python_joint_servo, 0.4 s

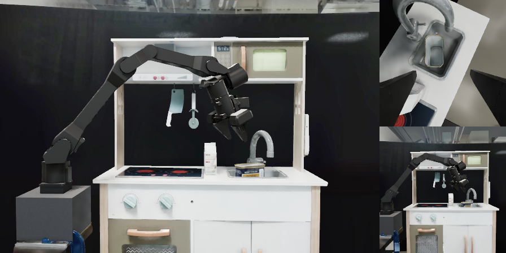R joints 22 128 117 -54 -3 -5, 495 209 124, 38 21 -90, 46 -89 -1, 86. Camera 386 -881 203, -4 100 -4, 100 4 0
arm.servo_j([0.382, 2.232, 2.050, -0.939, -0.056, -0.081])
arm.gripper.move(0.086)

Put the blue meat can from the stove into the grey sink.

arm.servo_j([0.378, 2.213, 2.031, -0.939, -0.059, -0.086])
